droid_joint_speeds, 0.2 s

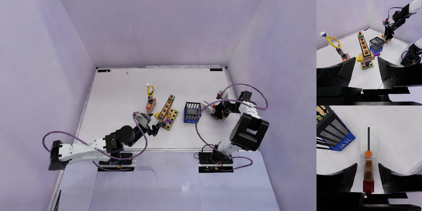R joints -28 86 52 -40 -44 -66, 294 -358 78, 49 52 -70, 71 -71 -2, 71. L joints -76 39 27 11 -31 0, 155 51 253, 71 -70 -1, -70 -71 -1, 70. Camera -178 27 953, 51 1 -86, 0 -100 -2

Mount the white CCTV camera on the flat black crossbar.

[0.01, 0.00, -0.02, 0.03, 0.00, 0.01, 0.13, 0.00, 0.00, 0.00, 0.00, 0.00, 0.00, 0.14]
